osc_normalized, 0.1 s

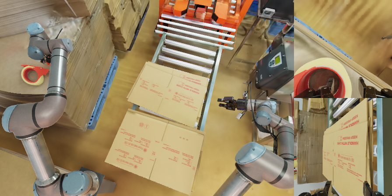R 760 -259 951, 3 88 -47, -2 -46 -89, 61. L 629 862 1084, 0 0 -100, -75 -66 0, 48. Camera 83 41 2126, 42 14 -90, 32 -95 0

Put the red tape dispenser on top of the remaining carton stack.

[0.000, 0.000, 0.000, 0.000, 0.000, 0.000, -0.36, 0.000, 0.000, 0.003, 0.000, 0.000, 0.000, 0.82]
